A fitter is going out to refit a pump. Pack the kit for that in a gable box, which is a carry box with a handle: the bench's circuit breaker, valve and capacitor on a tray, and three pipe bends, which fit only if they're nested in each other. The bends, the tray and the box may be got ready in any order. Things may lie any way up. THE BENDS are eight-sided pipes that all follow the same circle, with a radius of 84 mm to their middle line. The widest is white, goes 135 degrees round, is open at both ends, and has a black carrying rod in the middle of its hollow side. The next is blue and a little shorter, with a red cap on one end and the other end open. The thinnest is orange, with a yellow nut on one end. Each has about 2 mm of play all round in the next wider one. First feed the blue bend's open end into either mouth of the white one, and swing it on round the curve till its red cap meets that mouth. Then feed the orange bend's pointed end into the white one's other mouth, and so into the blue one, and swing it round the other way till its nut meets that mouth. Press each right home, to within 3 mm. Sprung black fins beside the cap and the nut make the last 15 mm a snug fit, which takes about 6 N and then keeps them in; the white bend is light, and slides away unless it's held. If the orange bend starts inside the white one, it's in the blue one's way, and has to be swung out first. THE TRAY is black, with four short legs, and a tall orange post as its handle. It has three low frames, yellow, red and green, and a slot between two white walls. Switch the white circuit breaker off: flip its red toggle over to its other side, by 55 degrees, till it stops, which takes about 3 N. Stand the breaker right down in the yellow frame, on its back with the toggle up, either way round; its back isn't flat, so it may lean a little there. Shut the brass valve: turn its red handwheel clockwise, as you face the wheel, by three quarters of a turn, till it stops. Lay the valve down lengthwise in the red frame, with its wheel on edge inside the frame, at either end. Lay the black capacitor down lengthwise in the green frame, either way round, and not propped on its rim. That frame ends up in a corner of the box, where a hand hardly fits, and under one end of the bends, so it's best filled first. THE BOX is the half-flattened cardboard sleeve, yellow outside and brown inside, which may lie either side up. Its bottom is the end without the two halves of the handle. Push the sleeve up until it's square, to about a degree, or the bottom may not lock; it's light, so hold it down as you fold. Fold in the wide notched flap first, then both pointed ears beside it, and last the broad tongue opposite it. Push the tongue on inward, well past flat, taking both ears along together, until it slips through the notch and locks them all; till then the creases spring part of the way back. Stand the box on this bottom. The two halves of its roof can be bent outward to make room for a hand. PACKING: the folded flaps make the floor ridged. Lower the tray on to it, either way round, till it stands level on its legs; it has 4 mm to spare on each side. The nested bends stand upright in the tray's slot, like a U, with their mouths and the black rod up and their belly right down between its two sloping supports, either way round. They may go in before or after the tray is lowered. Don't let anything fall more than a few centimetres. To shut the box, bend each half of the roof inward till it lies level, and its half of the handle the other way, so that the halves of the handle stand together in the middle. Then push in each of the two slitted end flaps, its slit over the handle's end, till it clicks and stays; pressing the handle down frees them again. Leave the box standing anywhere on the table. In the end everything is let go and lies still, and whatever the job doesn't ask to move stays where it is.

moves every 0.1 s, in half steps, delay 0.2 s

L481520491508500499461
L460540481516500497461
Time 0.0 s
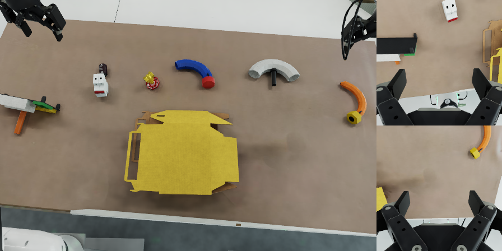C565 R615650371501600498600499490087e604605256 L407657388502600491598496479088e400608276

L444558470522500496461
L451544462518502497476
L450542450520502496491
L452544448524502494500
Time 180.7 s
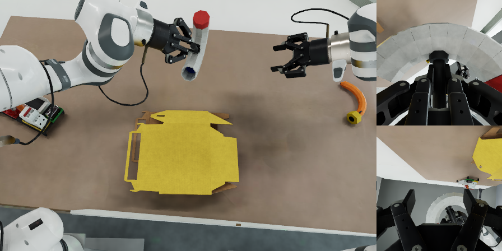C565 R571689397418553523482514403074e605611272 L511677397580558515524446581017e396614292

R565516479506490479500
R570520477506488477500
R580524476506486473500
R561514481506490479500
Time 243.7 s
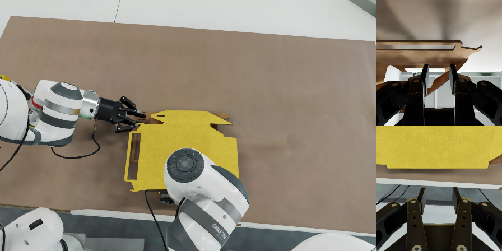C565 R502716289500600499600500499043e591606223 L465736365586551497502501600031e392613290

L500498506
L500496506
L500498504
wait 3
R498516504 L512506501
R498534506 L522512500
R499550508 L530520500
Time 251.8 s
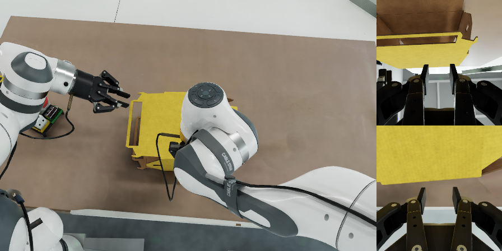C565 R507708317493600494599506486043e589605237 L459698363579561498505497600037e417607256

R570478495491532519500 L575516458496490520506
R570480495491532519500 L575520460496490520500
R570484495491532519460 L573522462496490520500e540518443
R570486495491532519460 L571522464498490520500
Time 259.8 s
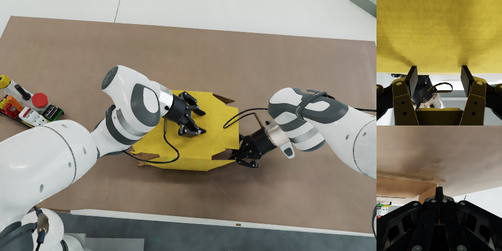C565 R535734325424559471537502407000e597608264 L517711350570572500500500600061e422609260

R465516541486516529500 L466556469499502516500
R469512542490520523500 L466556469499502516500
R473504546493522517500 L466556469499502516500
R478498550495522512500 L466556469499502516500
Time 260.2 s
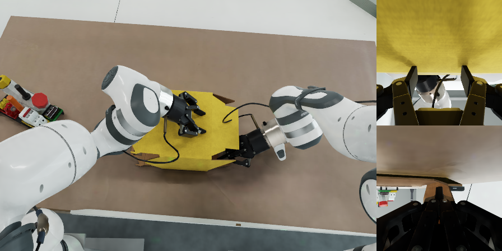C565 R529736329414543473530501405000e598612274 L517711350570572500500500600061e422609260

R485500539497514508500 L466556469499502516500
R485504535498512504500 L466556469499502516500
R484508533498512504500 L466556469499502516500
R482508531498512502500 L466556469499502516500
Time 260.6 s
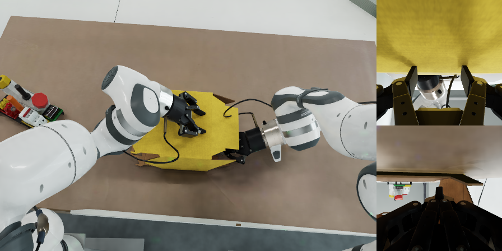C565 R526735334409538482520501402000e598613276 L517711350570572500500500600061e422609260

R486510523498508502500 L466556469499502516500
R487512519498506502500 L466556469499502516500
R485512517498506502500 L466556469499502516500
R483514519498508502500 L466556469499502516500
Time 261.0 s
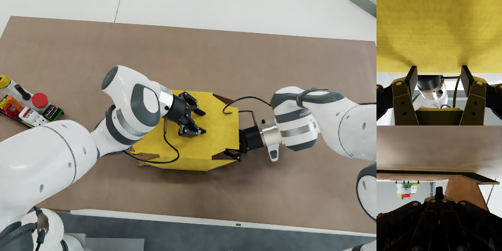C565 R524734337408538488514501401000e597613276 L517711350570572500500500600061e422609260

R481516517498508502500 L466556469499502516500
R483516515498506502500 L466556469499502516500
R487516511 L466556469499502516500
R493516509 L466556469499502516500
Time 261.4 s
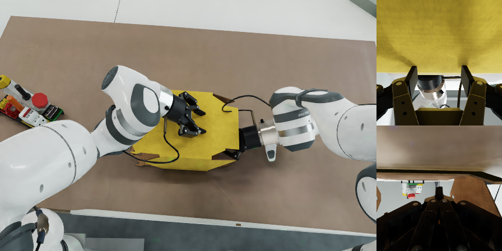C565 R522734339408538492509501400000e597613276 L517711350570572500500500600061e422609260

R494514506 L466556469499502516500
R494514506 L466556469499502516500
R494514506 L466556469499502516500
R494512506 L466556469499502516500
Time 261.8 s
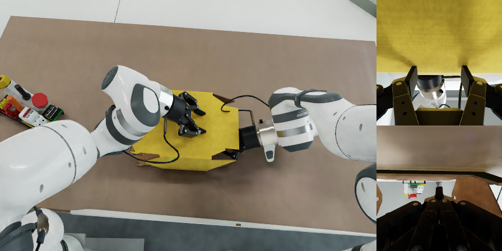C565 R521735340408538493508501400000e597613276 L517711350570572500500500600061e422609260

R495510508 L466556469499502516500
R495508508 L466556469499502516500
R495506508 L466556469499502516500
R495506508 L466556469499502516500
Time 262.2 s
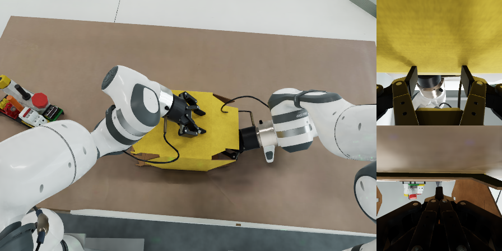C565 R521735339408537493508501400000e597613277 L517711350570572500500500600061e422609260

R495506508 L466556469499502516500
R495506508 L466556469499502516500
R495506508 L466556469499502516500
R495506508 L466556469499502516500
R497506508 L466556469499502516500
R497504508 L466556469499502516500
R498502504 L466556469499502516500
L466556469499502516500
L466556469499502516500
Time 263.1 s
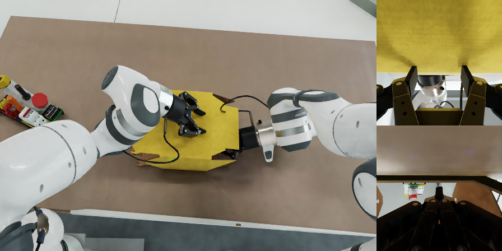C565 R521736340407537492508500400000e597614278 L517711350570572500500500600061e422609260

L466556469499502516500
R500496502 L466556469499502516500
R520490496500502500500 L466556469499502516500
R541484491500506498500 L466556469499502516500
R563478483500508498500 L466556469499502516500
R578472476500510496500 L466556469499502516500
R588464465500512494500 L466556469499502516500
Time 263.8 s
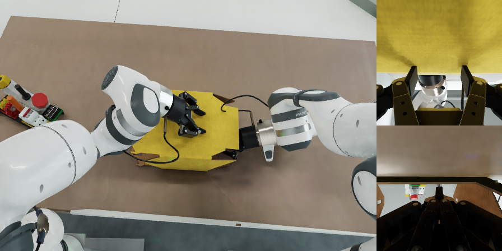C565 R521737341407537493508500400000e597614279 L517711350570572500500500600061e422609260

R589460455499510490500 L466556469499502516500
R590460443501510482500 L466556469499502516500
R591464437498508474500 L466556469499502516500
R583476431497508464500 L466556469499502516500
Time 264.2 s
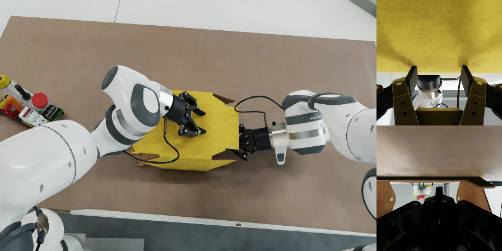C565 R533735341408540500500501400000e599611272 L517711350570572500500500600061e422609260

R575484430495508456500 L466556469499502516500
R552486442495506464500 L466556469499502516500
R534498443495504462500 L466556469499502516500
R520510446495502458500 L466556469499502516500
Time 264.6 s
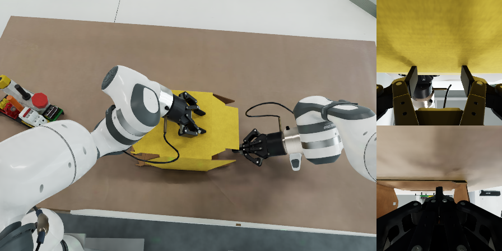C565 R543734335415553504496501400000e599606259 L517711350570572500500500600061e422609260

R514514453495500464500 L466556469499502516500
R509514457496500470500 L466556469499502516500
R509512465496500476500 L466556469499502516500
R512514469494500478500 L466556469499502516500
